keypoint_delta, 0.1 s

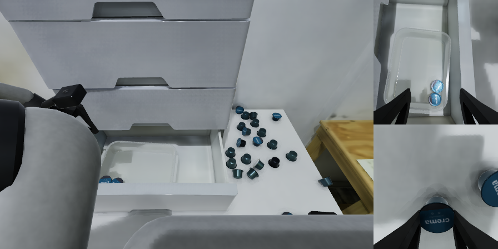R 323 557 110, -7 100 1, 4 0 100, 34. L -227 333 274, 62 78 0, 1 -1 -100, 56. Base. Camera 589, 0 72 70, 100 0 0

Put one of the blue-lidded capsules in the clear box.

R500499501499500504499500495 L500500500500500505500500496 B500500500
